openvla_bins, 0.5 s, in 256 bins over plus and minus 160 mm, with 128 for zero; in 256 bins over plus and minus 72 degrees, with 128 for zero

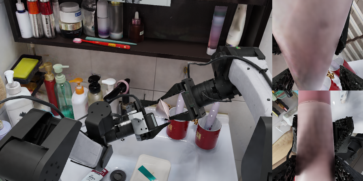R 77 48 676, -84 36 41, 35 93 -11, 51. L 74 64 723, 93 -30 23, 33 94 -11, 63. Camera 717, 3 -81 -59

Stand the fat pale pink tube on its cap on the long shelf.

128 128 128 128 128 128 122 128 127 128 129 127 128 110
